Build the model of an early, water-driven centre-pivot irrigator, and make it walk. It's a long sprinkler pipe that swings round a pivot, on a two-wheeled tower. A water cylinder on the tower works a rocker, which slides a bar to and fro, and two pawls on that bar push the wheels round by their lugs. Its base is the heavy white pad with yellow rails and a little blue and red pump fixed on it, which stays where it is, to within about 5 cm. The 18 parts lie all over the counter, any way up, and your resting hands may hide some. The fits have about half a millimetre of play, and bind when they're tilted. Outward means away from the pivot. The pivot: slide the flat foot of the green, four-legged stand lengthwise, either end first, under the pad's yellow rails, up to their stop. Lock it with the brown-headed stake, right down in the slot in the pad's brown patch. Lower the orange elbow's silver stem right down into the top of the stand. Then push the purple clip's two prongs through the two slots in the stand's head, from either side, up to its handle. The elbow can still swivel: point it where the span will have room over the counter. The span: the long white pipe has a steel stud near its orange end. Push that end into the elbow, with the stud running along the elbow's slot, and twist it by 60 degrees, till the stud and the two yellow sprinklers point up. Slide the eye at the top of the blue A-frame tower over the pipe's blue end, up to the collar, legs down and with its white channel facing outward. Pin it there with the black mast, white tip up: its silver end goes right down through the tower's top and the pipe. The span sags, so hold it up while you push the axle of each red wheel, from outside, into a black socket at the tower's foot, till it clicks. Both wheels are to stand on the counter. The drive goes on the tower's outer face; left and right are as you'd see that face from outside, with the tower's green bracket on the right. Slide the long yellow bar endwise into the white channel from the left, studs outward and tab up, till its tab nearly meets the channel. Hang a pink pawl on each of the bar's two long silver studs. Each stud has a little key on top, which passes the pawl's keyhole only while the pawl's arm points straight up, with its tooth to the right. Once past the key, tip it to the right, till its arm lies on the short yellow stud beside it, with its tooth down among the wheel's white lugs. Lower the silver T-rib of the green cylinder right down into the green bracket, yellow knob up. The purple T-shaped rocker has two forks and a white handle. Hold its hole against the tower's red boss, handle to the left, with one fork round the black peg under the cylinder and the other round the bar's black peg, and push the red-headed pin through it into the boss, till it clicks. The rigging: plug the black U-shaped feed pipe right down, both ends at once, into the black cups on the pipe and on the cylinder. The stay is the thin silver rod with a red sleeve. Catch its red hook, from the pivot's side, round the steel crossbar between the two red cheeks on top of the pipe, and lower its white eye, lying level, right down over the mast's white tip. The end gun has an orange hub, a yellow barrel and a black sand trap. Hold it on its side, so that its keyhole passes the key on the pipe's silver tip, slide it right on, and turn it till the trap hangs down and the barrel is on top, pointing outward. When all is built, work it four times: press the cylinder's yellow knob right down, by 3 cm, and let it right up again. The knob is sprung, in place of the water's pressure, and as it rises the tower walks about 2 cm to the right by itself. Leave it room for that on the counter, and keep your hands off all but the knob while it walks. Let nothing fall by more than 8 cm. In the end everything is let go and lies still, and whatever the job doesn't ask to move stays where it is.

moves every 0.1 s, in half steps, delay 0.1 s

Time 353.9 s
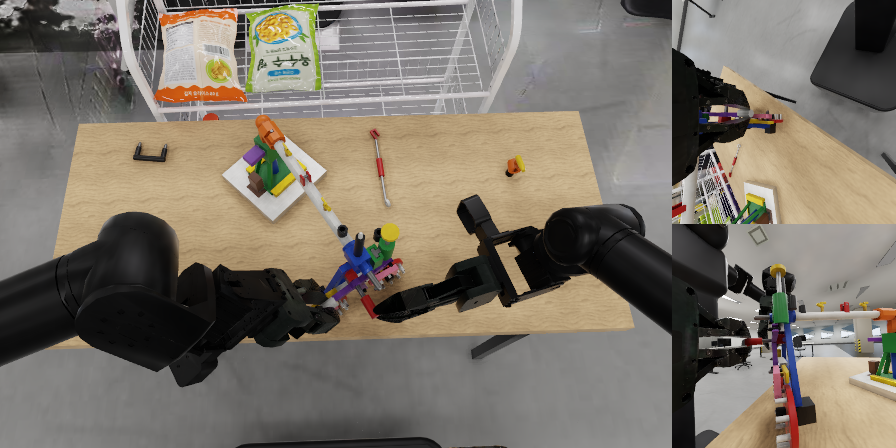C568 R515679288405501470503600496013e605627260 L499684293546586523447507584013e399619254

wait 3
R500500498
R502500496
R504500494
R504500492
R502500496
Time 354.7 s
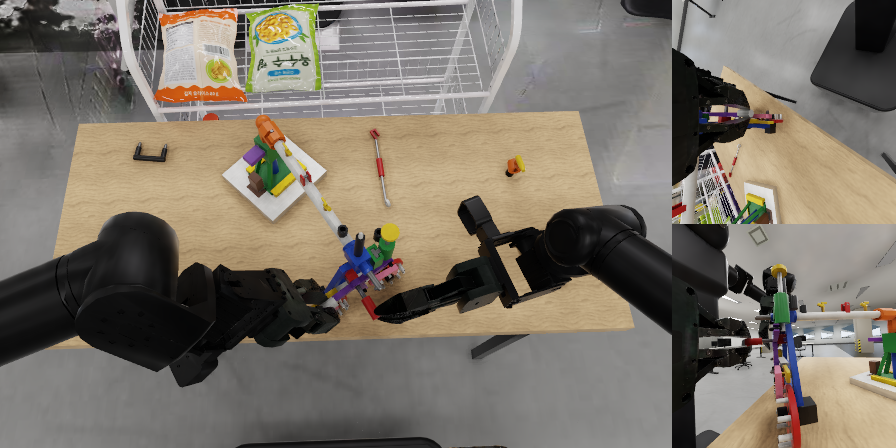C568 R515679288405501470503600496013e606626259 L499684293546586523447507584013e399619254

hold
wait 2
R498500502500502500490
R496502506502506502490
R496502506
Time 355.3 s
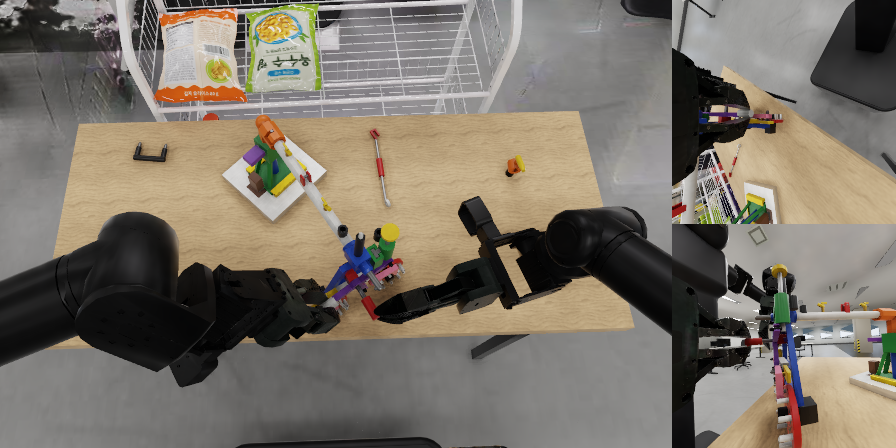C568 R515679288405501470503600496013e606626259 L499684293546586523447507584013e399619254

R498500506
R495500512
R500500500
R500500500500500500490
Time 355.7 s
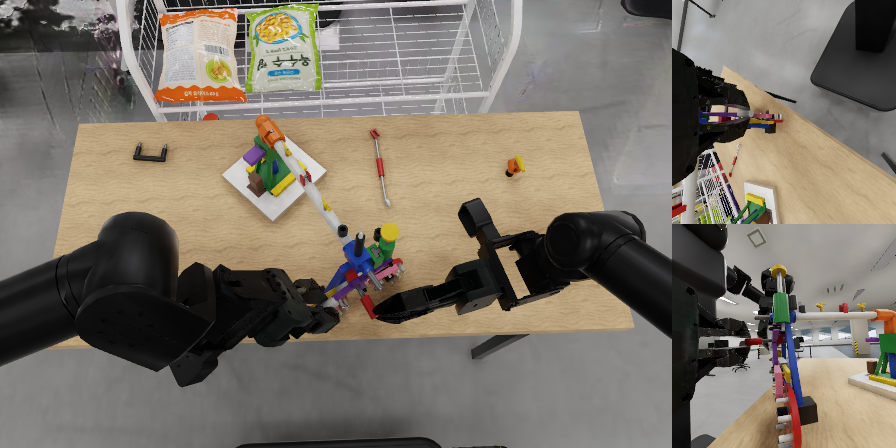C568 R515679288404500472501600496013e606627259 L499684293546586523447507584013e399619254

hold
hold
hold
hold
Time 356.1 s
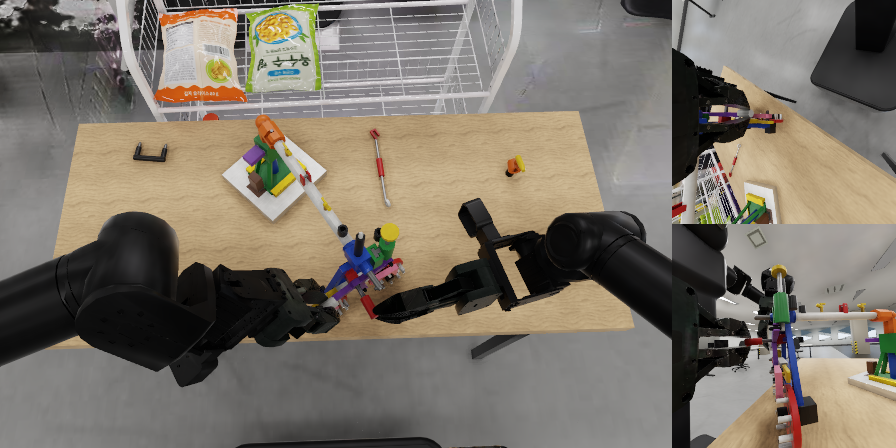C568 R515679288404500472501600496013e606627259 L499684293546586523447507584013e399619254

R498500504
R496500506
R496500508
R500500500
R500500500500500500490
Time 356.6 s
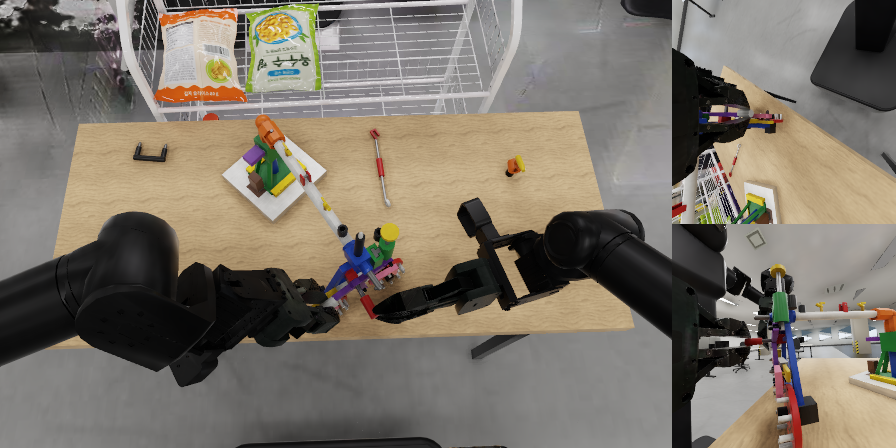C568 R515679288404500471501600495013e605627259 L499684293546586523447506584013e399619254

hold
hold
hold
hold
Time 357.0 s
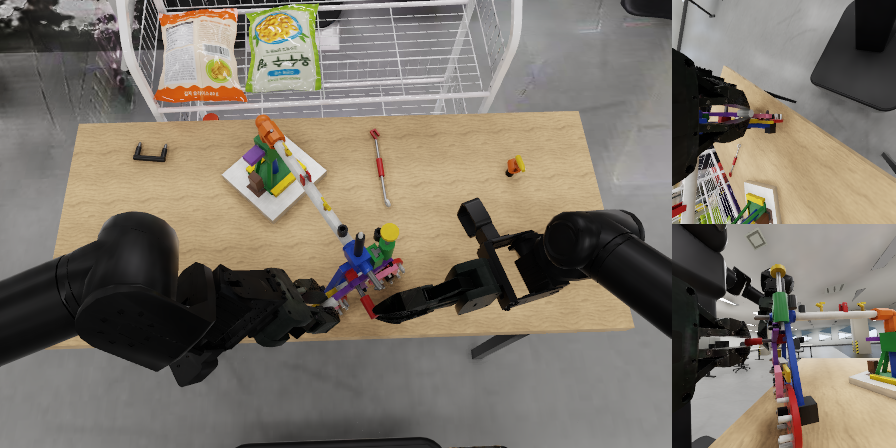C568 R515679288404499471501600495013e606627259 L499684293546586523447506584013e399619254

R502500498
R504500494
R504500492
R505500490
R507500490
R507500490
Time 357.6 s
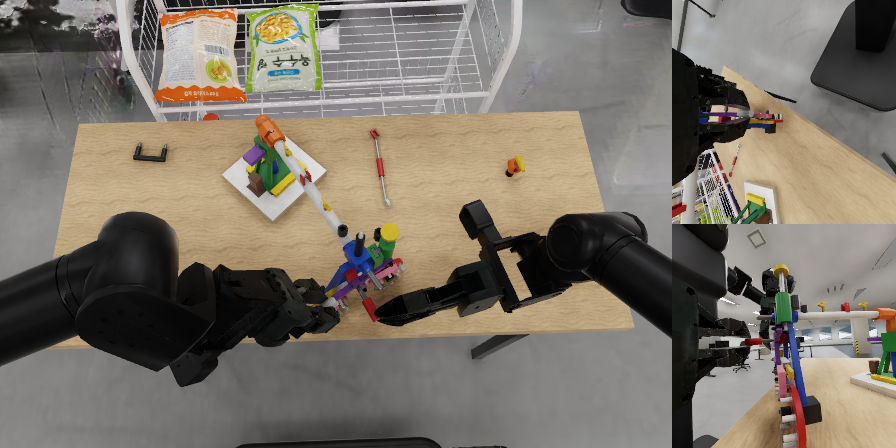C568 R515679287404500471501600495013e607627258 L499684293546586523447507584013e399619254

R505500490
R505500490
R505500490
R507500490
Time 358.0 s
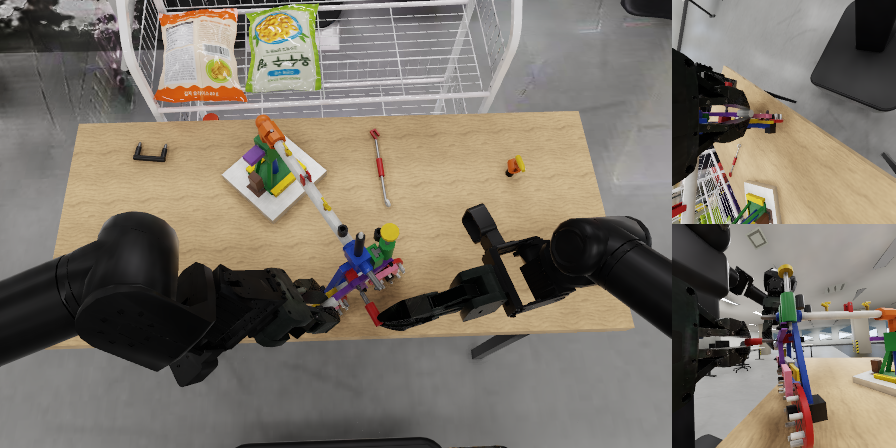C568 R516679286404500471501600495013e608627257 L499684293546586523447507584013e399619254

R504500494
hold
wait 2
R500500500502496502490
R502500500506490502490
